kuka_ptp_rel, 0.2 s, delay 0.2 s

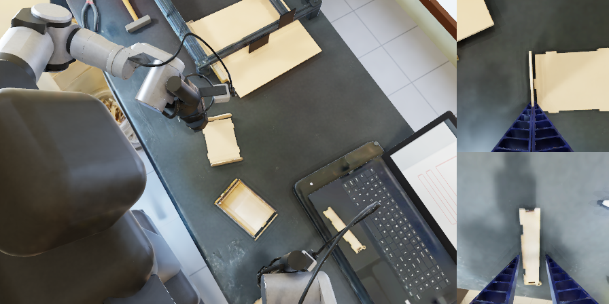R joints -51 -85 79 -122 -67 57 -42, 219 -325 13, 0 0 -100, 17 -99 0, 40. L joints -34 53 -48 -117 39 75 50, 348 157 21, 32 -14 -94, -41 -91 0, 2. Camera 159 -212 1043, 17 24 -96, 81 -59 0

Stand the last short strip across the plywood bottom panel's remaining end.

R: PTP_REL {A1 0.02, A2 0.80, A3 -0.07, A4 0.82, A5 0.09, A6 -0.05, A7 -0.10}
R: GRIP(40.4)
L: PTP_REL {A1 0.10, A2 0.17, A3 0.06, A4 0.33, A5 0.10, A6 -0.41, A7 0.22}
L: GRIP(0.4)
